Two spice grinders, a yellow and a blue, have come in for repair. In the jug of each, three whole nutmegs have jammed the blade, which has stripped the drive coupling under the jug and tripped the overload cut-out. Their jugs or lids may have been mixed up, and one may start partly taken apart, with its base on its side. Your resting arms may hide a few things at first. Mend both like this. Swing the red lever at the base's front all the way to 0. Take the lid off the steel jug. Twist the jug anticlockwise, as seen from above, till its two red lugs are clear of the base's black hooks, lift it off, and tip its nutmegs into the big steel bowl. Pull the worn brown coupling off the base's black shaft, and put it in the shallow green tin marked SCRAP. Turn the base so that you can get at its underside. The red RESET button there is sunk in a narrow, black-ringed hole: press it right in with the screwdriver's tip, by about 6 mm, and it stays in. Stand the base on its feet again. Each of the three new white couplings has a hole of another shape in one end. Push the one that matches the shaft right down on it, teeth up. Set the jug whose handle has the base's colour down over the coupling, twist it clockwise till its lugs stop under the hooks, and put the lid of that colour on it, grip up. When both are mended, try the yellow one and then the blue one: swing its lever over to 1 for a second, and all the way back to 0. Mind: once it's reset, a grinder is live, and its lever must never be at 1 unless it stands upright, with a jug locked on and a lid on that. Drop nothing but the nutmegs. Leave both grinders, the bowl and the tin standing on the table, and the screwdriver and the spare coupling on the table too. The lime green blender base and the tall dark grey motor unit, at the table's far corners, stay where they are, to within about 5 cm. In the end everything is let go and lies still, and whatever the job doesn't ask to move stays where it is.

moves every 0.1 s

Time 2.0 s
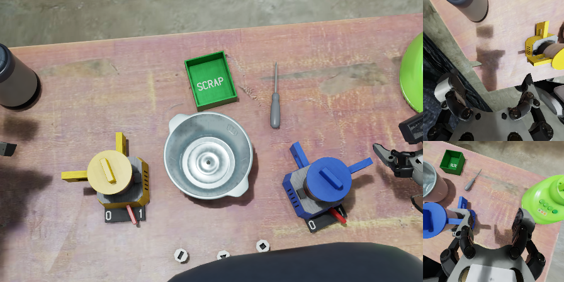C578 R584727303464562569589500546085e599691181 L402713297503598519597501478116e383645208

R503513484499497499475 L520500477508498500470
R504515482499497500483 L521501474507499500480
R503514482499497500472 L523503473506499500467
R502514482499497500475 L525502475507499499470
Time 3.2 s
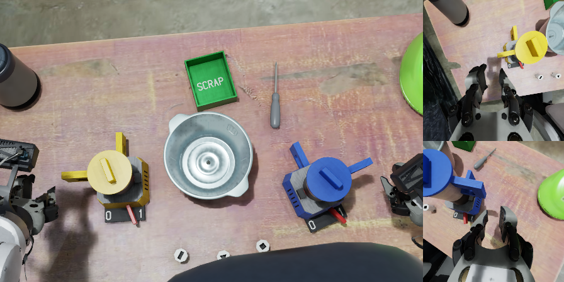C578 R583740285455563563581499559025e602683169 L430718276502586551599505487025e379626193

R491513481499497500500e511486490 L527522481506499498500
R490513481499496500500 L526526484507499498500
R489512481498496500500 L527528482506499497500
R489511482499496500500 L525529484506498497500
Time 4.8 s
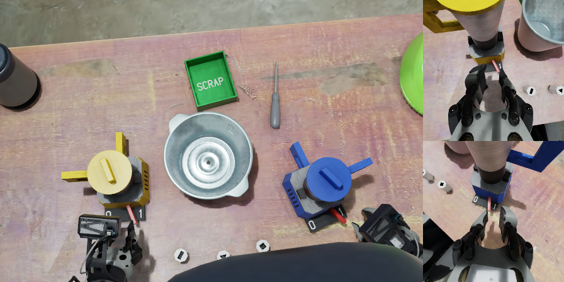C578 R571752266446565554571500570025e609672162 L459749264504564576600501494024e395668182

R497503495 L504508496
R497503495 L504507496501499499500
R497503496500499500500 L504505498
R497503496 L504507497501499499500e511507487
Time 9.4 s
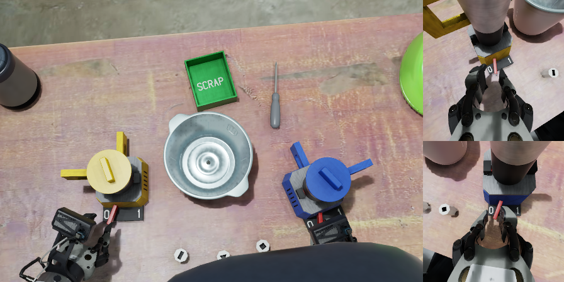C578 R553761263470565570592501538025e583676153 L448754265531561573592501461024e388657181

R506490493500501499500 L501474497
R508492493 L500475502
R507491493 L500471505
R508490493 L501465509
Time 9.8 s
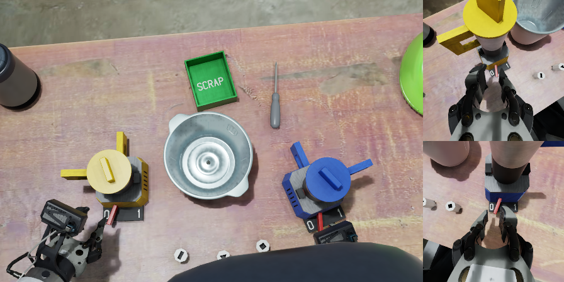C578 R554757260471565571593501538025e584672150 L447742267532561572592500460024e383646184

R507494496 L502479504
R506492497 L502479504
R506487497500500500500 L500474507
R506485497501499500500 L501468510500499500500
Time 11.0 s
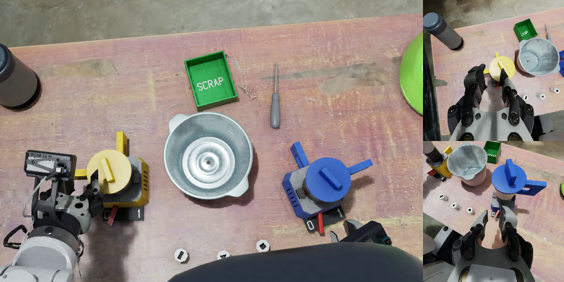C578 R556728260455556570585504552025e594659145 L448714285505566575600501493030e385651189

R504468505504493500500 L514499517497482498500e531566511
R504469507504494500500 L513499518498481497500
R503476512504494500504 L514500518498482498505
R502483518504494500500 L513501517497481497505
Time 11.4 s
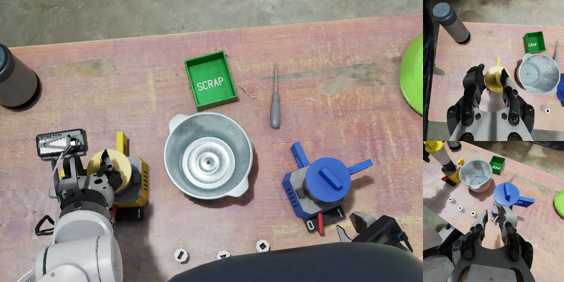C578 R555717263447551568580503560026e599658147 L451714292485568571598501520034e403678192

R503490527504493501511 L512501511497482498505e565550505
R503495531505494501509 L511500505497485498500e556535504
R504499523504497499506 L509502500498492498500
R503499516502498499500 L505501492499497499500
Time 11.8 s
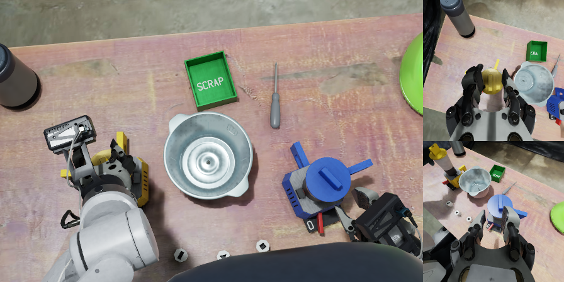C578 R555715272442547566576502565035e604666154 L453713294474570566593500537037e421691193

R501500512501498500500 L502502484e518506476
R502500512502498500500 L504503481e523507469
R502500510 L503505483
R502500509501499500500 L502503487
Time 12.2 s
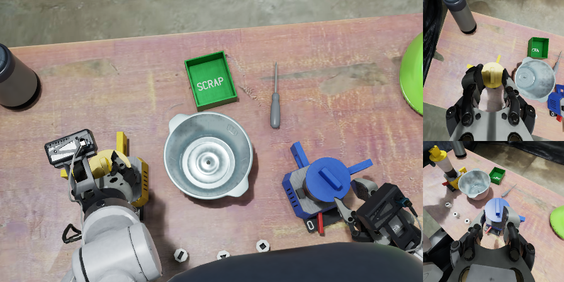C578 R555715276440546566574501567035e606670158 L454714289474570566593500537037e427693185

R501500508 L502502490e519503479
R502501507501499500500 L502502491e525504476
R502500506 L502503489
R502500506501499499500 L501502490
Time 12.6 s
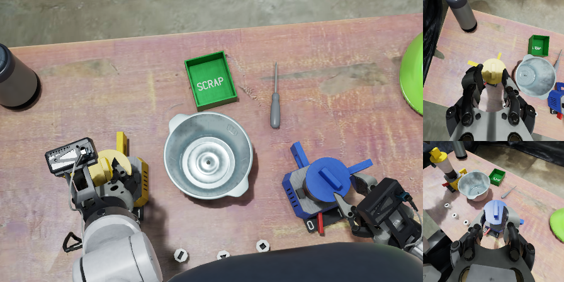C578 R555715278439545565573501568035e607671160 L455714286474570566593500537037e433693179

R502500506 L502502492e520500481
R502500504 L502502494e521501484
R502501503 L501503495
R501501502 L500501498
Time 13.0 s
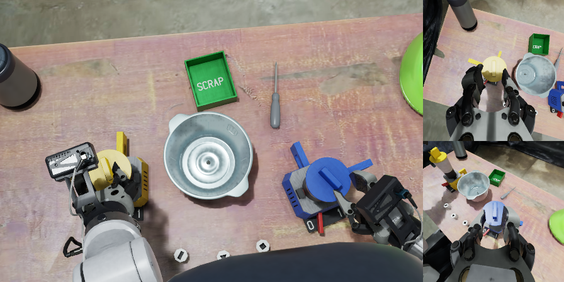C578 R555715279438545565573501568035e608672161 L455714284474571566593500537037e438693175

R502500502 L501501499
R502500501 L501502498
R502500502 L501502498
R502500502 L501502498
R502500502 L501501499
R502500502 L501501499
R502500502
R502500501
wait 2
R499506504 L500509502
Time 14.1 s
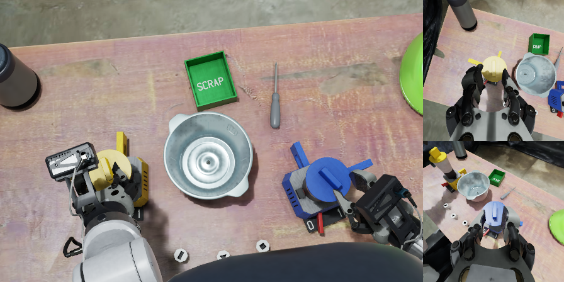C578 R555715279439545565573500568035e608673162 L455714285474571566593500537037e438693175

R497511507501501500500 L499515504
R495510506 L497515504e517499489
R495507505 L497512504e523500487
R496506505 L498512502
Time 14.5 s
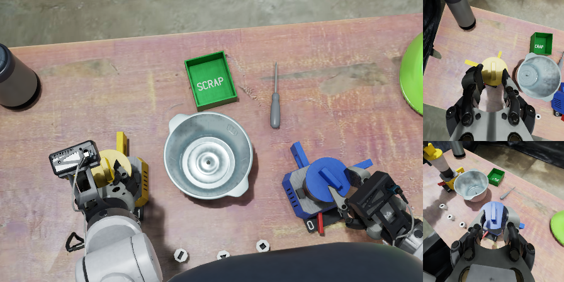C578 R554719281439545566573500568035e607675164 L454719286474571566593500537037e443693173

R496506505 L498510502
R497504503 L499506502
R498503502 L499505502e511499495
R498504503 L499506503e513499494
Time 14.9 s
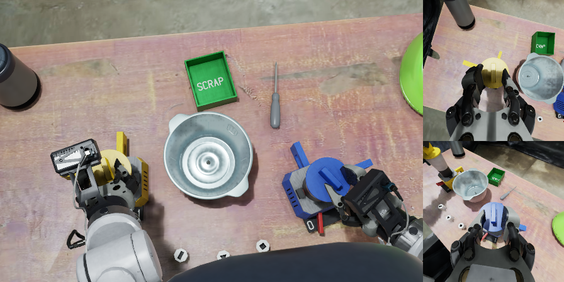C578 R553721282439545566573500568035e607677165 L454722287474571566593500537037e445693172

R497504503 L498508501
R497504503 L499508502
R498503502 L499505501
R499501501500501500465 L500502501500501500463
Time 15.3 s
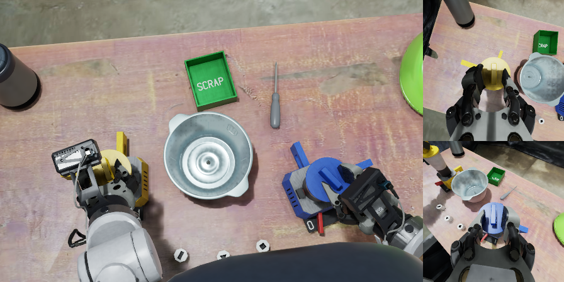C578 R552722283439545566573500568035e607678166 L454724288474571565593500537037e447693171

R500500501500501500465 L500499501501501500463
R499499500500500501476 L499499501501500500476
R499499500500500501489 L499500500500500500489
R499500500500500500489 L499500500500500500489
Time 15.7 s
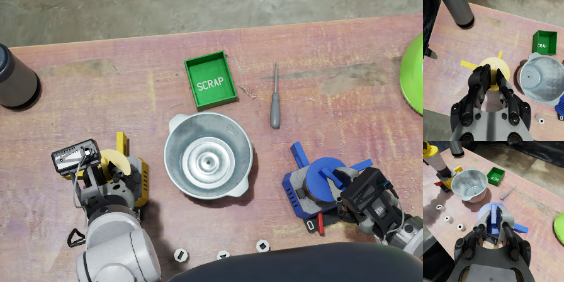C578 R552722283439545566573500568011e607678166 L454724288475571566593499537012e446693172

R500500500500500500489 L500500500500500500489
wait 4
R500490500 L500490500
R500480500 L500480500
R510475504 L495478515501503500490
R521478508 L490483529501506500490
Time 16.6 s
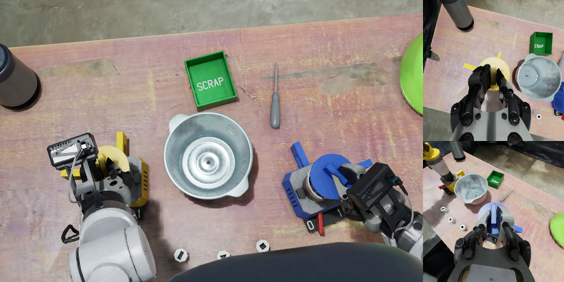C578 R554715284439544566574501568011e608677166 L453719290477572566594499533012e446694175

R527481510 L482484535501506500490e497508533
R518487507 L487489524501503500490e502505521
R521492508 L485490522500503500490
R527494509 L483491525499506500490
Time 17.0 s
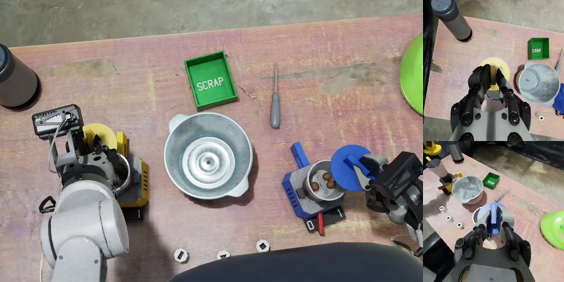C578 R562711287439544565573501568011e612675168 L448715300483573567597499526012e443696185

R534495512 L476487531501506501490
R534498512501499499490 L471490526501506501490
R534501513 L467493522500506500490
R534503513 L465494519500505500490
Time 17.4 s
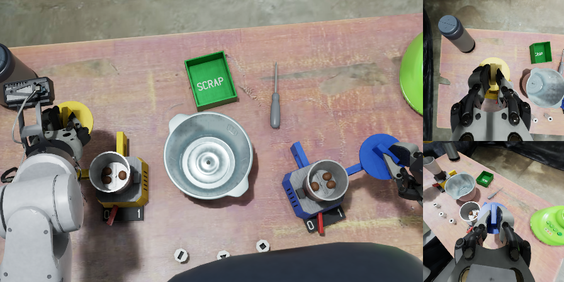C578 R575711292438544565573500569011e617674172 L437713309490573568599499516012e436696193

R530509512 L464500515501506500490
R528516511e516494514 L463506511501507501490
R522516508e517491513 L468508506500505501490
R515524505499499499490 L477517500500506500490
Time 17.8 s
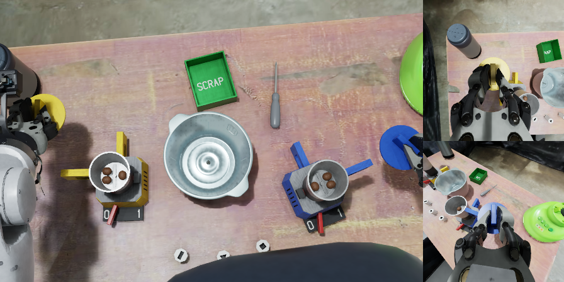C578 R585716296438544566573499569011e621673177 L425715312497572569600499505012e429694193

R511532503 L482526496501507500490
R509530503 L484529492499506500490
R507528504e509498513 L489531490499505500490
R506530503500499500490e511497515 L492532490501506500490
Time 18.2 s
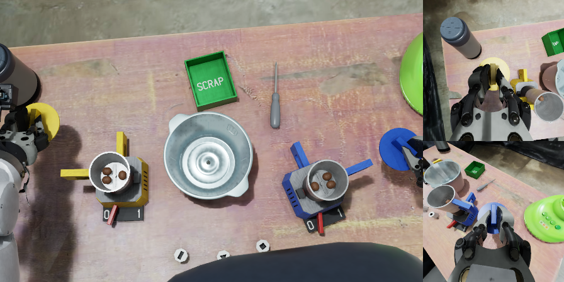C578 R588728298438544565572500569011e623674182 L420726310503571570600500496012e426693188

R507536501 L493538486500506500490
R504523502 L494525490499503500490
R504521503e506500513 L495525491499504500490
R505526503e506501516 L495528492501506500490
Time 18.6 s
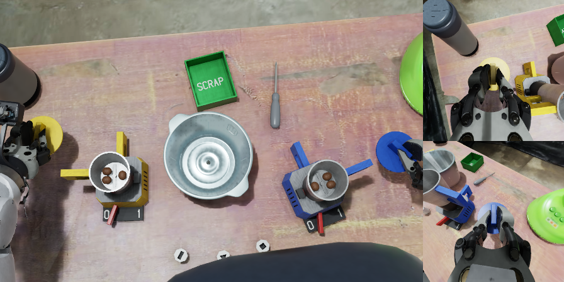C578 R590738298438544565572499570011e624675187 L419737306509571570599500488012e424691184

R507535501 L492538486499506500490
R505522502 L495525490499504500490
R504520503 L496524491500504500490
R503523503e501505516 L497527492501506500490
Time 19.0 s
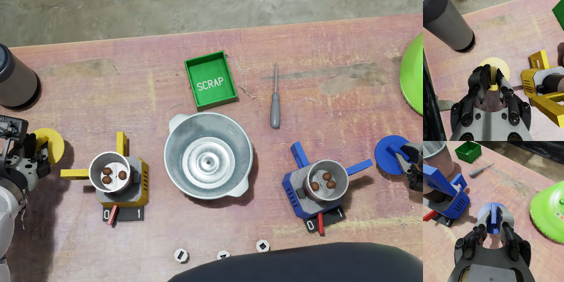C578 R592748299438544564572499570011e624677192 L417748302514570570598500481012e422690182

R503527502499499500490e501505518 L495533488499505500490
R503518501 L497522492499503500490
R503513502 L498517495500502500490
R502512502 L499515497500502500490
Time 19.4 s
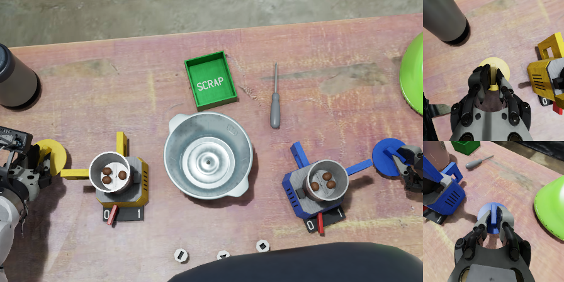C578 R594756299437545563571499571011e624679197 L416757299517571569597500477012e421690182

R501512501 L499515497500502500490
R500509501 L500510500
R499507501e502499507 L500507500500501500490
R499506501e503498507 L501506501
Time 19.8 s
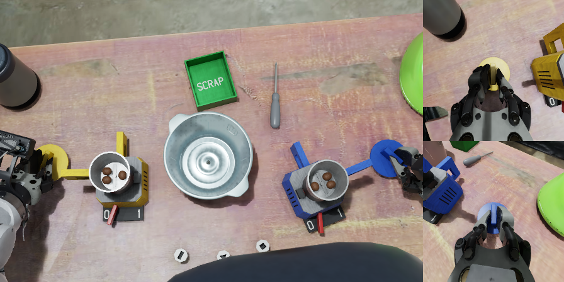C578 R594759300437545564571500570011e623680199 L415761298518571568597500475012e421690182

R500506500 L500505502
R501506501 L501506501
R500506500 L501506501
R499506500 L501506502
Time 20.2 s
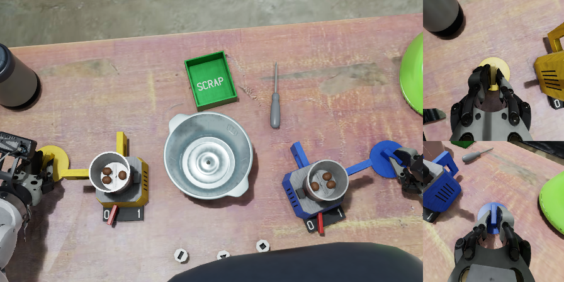C578 R594762299437545563571499571011e623681201 L415764298518571568597500475012e421690183

R498504500501500500527 L502503502500501499527
R499501501501500500527 L502501501500501499527
R499501500500500500522 L501500501500500500521
R499501500500500500506 L501499501501500500505
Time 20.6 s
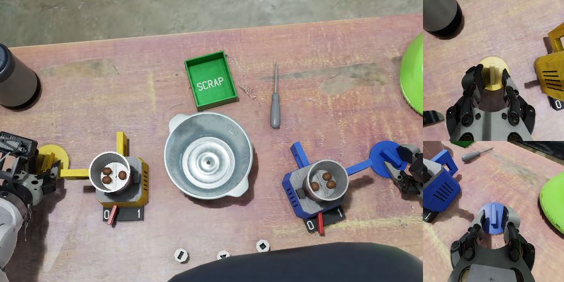C578 R594762300437545564571499571036e622681201 L415764298518571568597499474037e421690184

hold
hold
hold
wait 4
R505488493 L498489496
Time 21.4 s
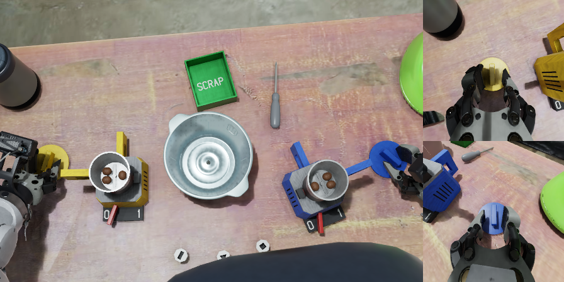C578 R594762299437545564571499571037e623680201 L416764298519570568597499474037e421690183

R511475486 L497478491
R506473486498493496500 L495471490500502501500
R496477488497487493500 L497470490499504501500
R487477494498484492500 L500468493499507501500
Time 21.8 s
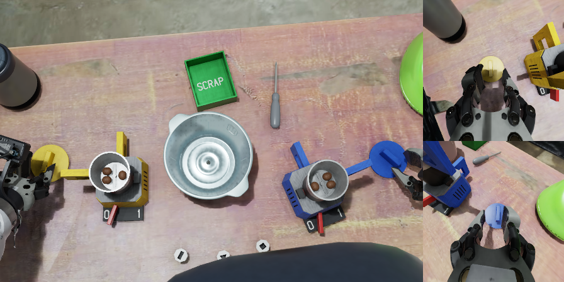C578 R594753295433550555563497578037e629672198 L416753294522571567595499470037e418687178

R483479495498483491500 L502466495500511501500
R481479495498482491500e521471517 L503465497500513501500
R481478496498482492500e520469521 L502465497499513501500
R482480495497481492522 L503465498499514501500
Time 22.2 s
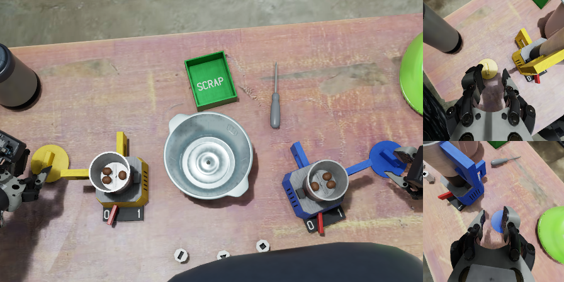C578 R586745292428559537542494591040e636663204 L419740292534572560588498452037e410682178

R481479496498481493522 L503464499500514502500
R481478497499481493536 L505464499500514502500
R481478498499481494525e507483524 L506466499500514501500e470474509
R481478499499481495537e505486525 L510473497501514501514e470472508
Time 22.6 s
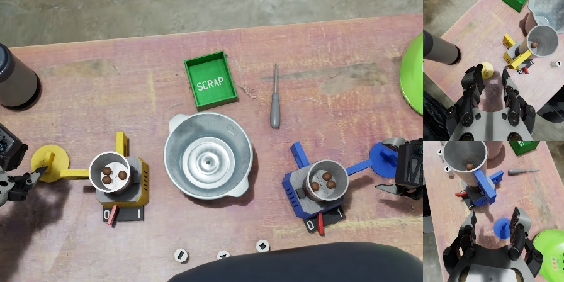C578 R579738289426566515516495599082e638657212 L422726290545573552577499436040e401675180

R483478498499481495526 L515480493501515501514
R482477499500481496517 L524488488500515500535
R482477499499480497505 L527493488501514500527
R486478500499481496500e502460544 L527496488501513500540e486483506
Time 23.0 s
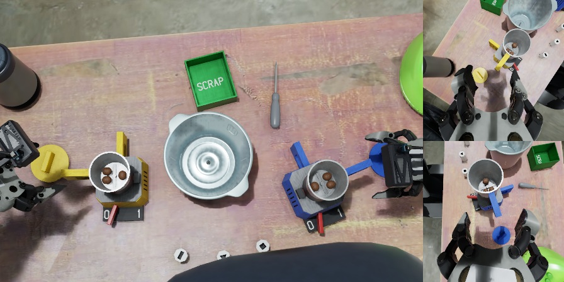C578 R571731287427568497492497600103e639651223 L432722286555572542562499421080e396669182

R488478500499482496500e499460543 L523498490501511499529e484479507
R491478500499483496500e497460541 L518501490500510500518
R497482501500487497500e497466532 L511501494500505500500
R498483501500488497500e496468529 L509498498501504500500e490486506
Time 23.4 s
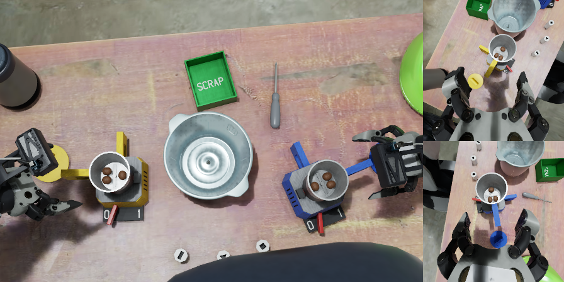C578 R567727285429569485478499597103e638643233 L438722283560571537553499415103e392664183

R499485502500489497500e495472525 L509498497501504500500e488482507
R498487503500491497500e494479521 L508500495500505500500
R497491504501494498500 L508500497500504500500
R496494501500496499500 L506499499501503500500e492487507
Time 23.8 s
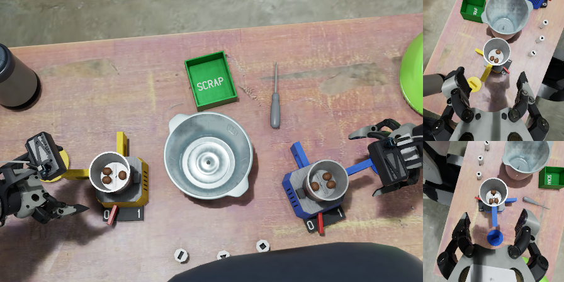C578 R566723286433571477467499595103e636636240 L442722281562571533548499412103e389660185

R496495499499496500500 L506499498501503500500e490483508
R496495499500496500500 L505500497500503500500
R497496500500496499500 L506499498500503500500
R498497499 L503498500e494489506
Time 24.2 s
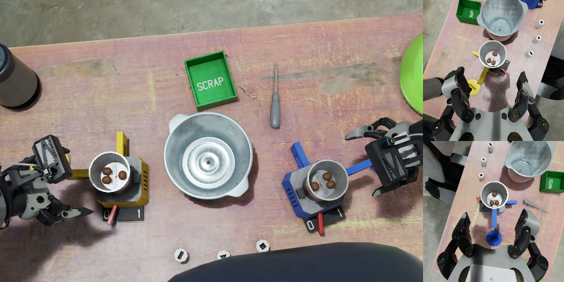C578 R565722286434571474463500593103e634634242 L444722280564570531545499411103e387657187

R499499500 L501499501e494489505
Re498496503
hold
L499498502
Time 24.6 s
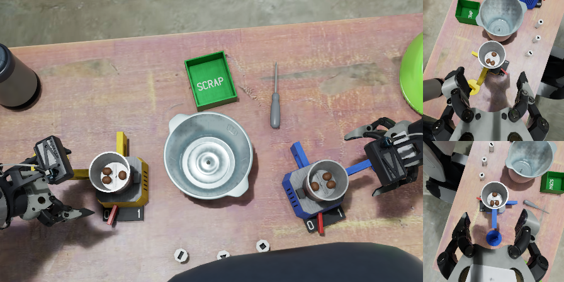C578 R564722286435571473462500593103e634632244 L444722280564570531544499410103e386654188

L499498502
L500499502
L500499502
hold
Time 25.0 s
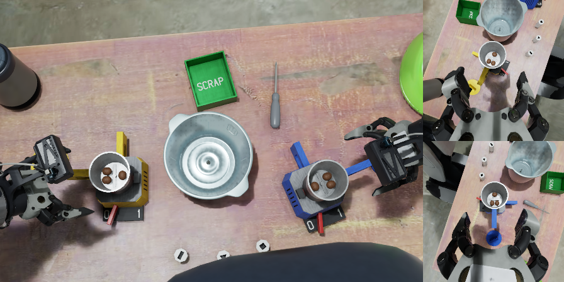C578 R564722286435571473462500593103e633632244 L444722280564570531544500410103e386655188

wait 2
R491509497 L508509504
R483518494 L516518508
R487515492 L513514506501500499500
R489514492e492497513 L511511506e502505509
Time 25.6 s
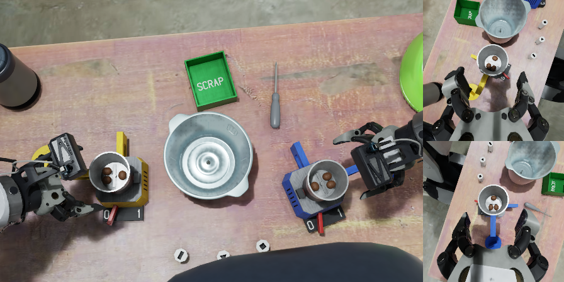C578 R560726284434571474463500593103e632633246 L449727283564570532544500410103e388661190

R488515494e491496514 L511513506e502504511
R492511494 L509510502
R493509495 L508508503
R492509496 L507508504
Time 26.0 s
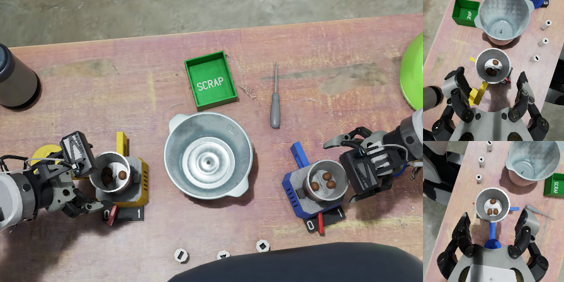C578 R556730283435571474463500593103e629633250 L452731284564570532544500410103e389662193

R492510494 L507509504e502503508
R495506496e493495509 L504505503e498497508
R496505496e493493510 L502504501
R497505497 L503504501
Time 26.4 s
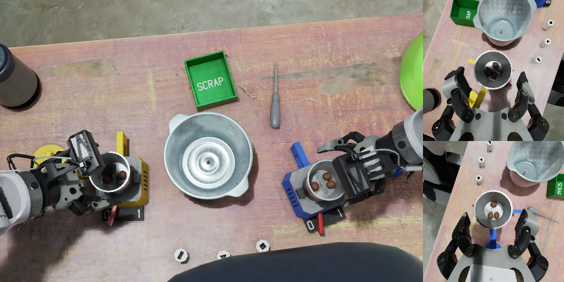C578 R554733282435571474463500593103e627632253 L454733285564570532544500410103e390663195

R496505497 L504505502
R496506497 L505505503
R495507496 L504505503e500500507
R497505497 L503504502e498497507
